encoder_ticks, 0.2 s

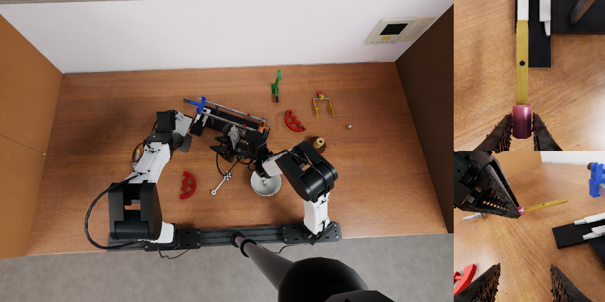R joints 32 121 43 59 -34 8, 345 84 88, 36 90 -26, 85 -43 -31, 40. L joints -3 96 55 -23 9 18, 375 205 82, 43 -17 -89, -39 -92 -1, 15. Camera 29 56 949, 31 -2 -95, -5 -100 0
2414,3421,2542,2724,1656,2140,40,2016,3139,2671,1787,2146,2256,15

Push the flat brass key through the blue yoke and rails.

2414,3421,2542,2724,1656,2140,40,2011,3156,2710,1794,2158,2251,0
